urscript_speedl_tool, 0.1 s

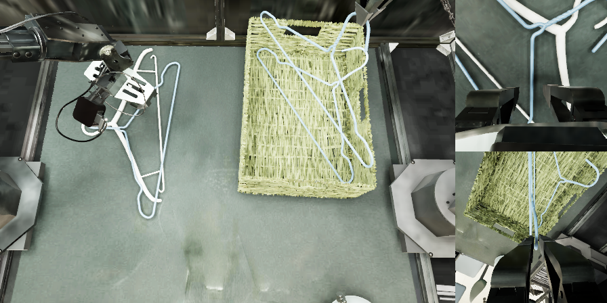R 201 376 338, -9 99 -7, 87 12 48, 3. L -204 672 354, 1 100 0, -87 0 49, 28. Camera 710, 1 94 33, 100 -1 0

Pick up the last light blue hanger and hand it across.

speedl(in_tool([-0.002, 0.009, 0.070, 0.00, 0.00, 0.00]), a=5) # right
rq_move(255) # right
speedl(in_tool([-0.003, -0.001, 0.040, 0.00, 0.00, 0.00]), a=5) # left
rq_move(114) # left
